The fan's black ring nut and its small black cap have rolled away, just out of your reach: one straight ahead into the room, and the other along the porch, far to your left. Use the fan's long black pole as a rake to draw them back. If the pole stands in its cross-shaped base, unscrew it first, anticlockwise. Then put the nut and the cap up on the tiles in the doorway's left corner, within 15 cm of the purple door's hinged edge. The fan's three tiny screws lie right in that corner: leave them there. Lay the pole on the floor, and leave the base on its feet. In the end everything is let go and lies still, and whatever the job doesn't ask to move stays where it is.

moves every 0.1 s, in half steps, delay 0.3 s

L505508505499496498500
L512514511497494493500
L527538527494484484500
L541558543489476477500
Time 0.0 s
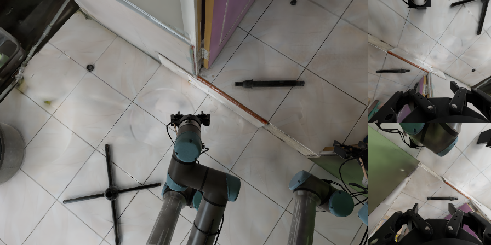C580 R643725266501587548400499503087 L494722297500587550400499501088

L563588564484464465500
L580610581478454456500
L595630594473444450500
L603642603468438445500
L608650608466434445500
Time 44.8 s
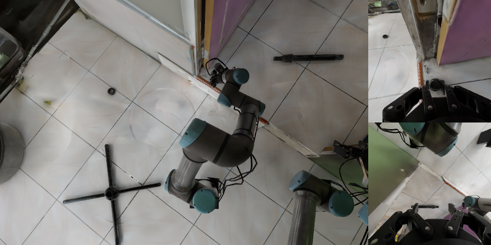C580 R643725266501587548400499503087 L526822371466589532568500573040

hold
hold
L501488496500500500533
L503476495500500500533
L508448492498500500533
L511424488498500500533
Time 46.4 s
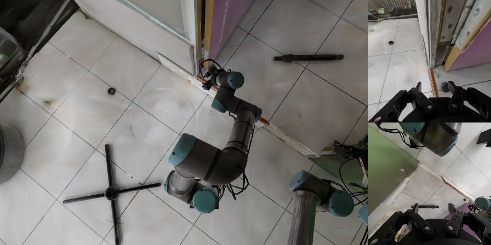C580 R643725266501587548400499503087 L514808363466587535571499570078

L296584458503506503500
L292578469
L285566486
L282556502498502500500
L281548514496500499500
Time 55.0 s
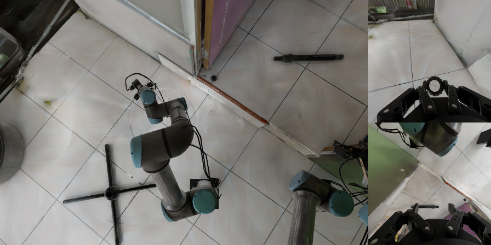C580 R643725266501587548400499503087 L417834360468586541575496566051

L721456460511498507490
L722452464510498509490
L722448473508498508490
L722446481508496508490
L719442494507496506490
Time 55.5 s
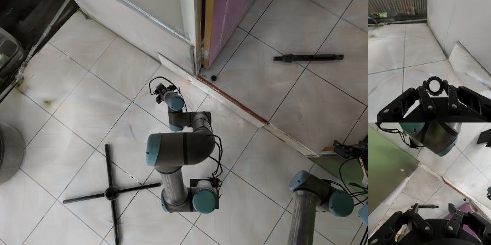C580 R643725266501587548400499503087 L451828354465582545575495566051

L718440507505496505490
L716436527501496502490
L714434543498494501490
L708432568494494499490
L702432585493494496490
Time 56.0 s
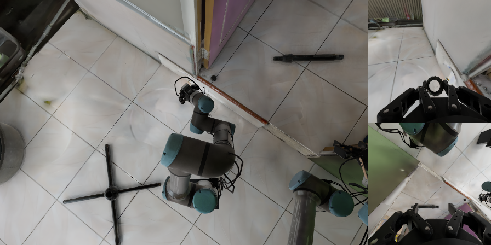C580 R643725266501587548400499503087 L485820352462579548574495567051

L692440607489492493490
L684446624485492492490
L667470638482492490490
L652488649478492489490
L617518639480494489490
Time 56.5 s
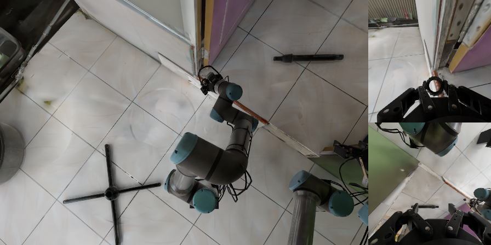C580 R643725266501587548400499503087 L515810363461581544572496569051

L588546624482496490490
L552562593487498493490
L526570564491498494490
L507568541
L496566526
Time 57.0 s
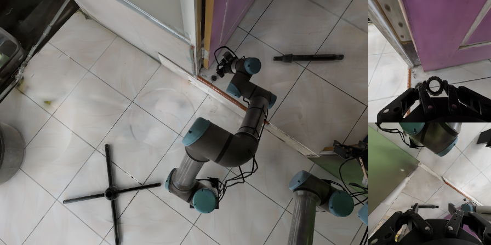C580 R643725266501587548400499503087 L537810383465587535569499572051

L492558517
L491550512
L492536508
L494524507
L497514503
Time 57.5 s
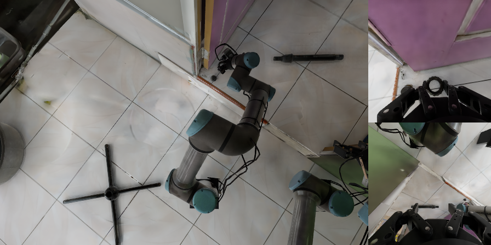C580 R643725266501587548400499503087 L539820390466589532569500572051

L497508503
L498504501
hold
hold
hold
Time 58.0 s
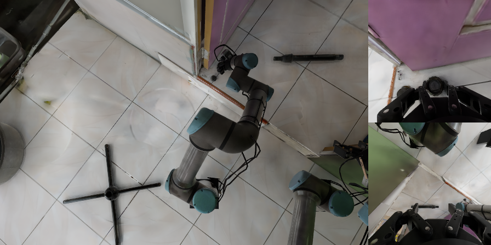C580 R643725266501587548400499503087 L538823391467589532569500573051

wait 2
L500500500500500502514
L500498498500500502514
L500498498500500502514
L502496499500500500514
L507486496500500500509
L510476492
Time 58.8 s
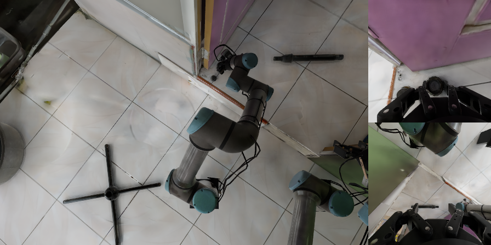C580 R643725266501587548400499503087 L538823391466589532569500573054

L521448482
L531424472
L545398459
L558378448
L558376446
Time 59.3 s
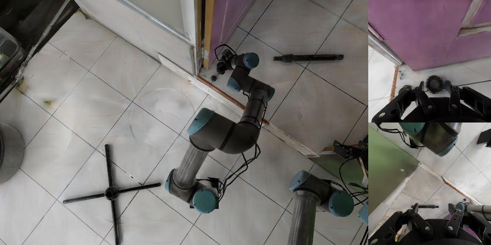C580 R643725266501587548400499503087 L539821390466588532569501573065

L558382448
L545406457
L535426467
L523450481
L513468489
